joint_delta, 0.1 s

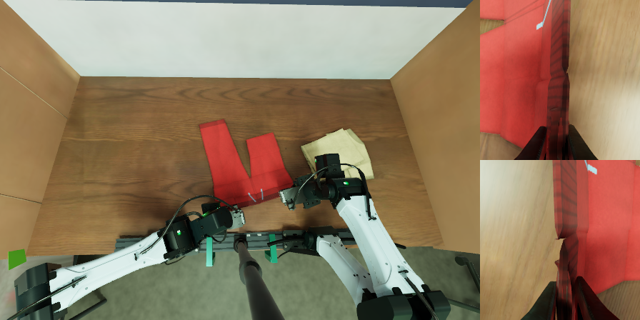R joints 4 60 36 -56 -19 -102, 173 -188 98, 13 29 -95, 95 23 20, 13. L joints -70 49 23 -31 -11 19, 112 56 88, 37 -40 -84, -93 -18 -33, 12. Camera 65 30 785, 32 -4 -95, -3 -100 4

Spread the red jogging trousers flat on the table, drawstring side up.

R500452574518472511487 L521470583469397603488
